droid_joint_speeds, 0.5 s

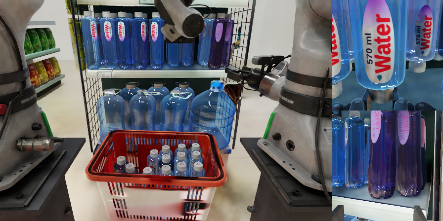R joints 75 -66 -132 -157 99 128 149, 442 -311 559, 91 39 11, 39 -92 0, 89. L joints -5 29 -49 -124 134 89 40, 593 -65 773, 99 10 13, -10 99 0, 30. Camera -424 -1 735, 92 -3 -39, -3 -100 1

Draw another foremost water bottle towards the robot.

[0.00, 0.00, 0.00, 0.00, 0.00, 0.00, 0.00, 0.00, 0.01, -0.01, 0.00, -0.01, 0.00, 0.02, 0.00, 1.00]
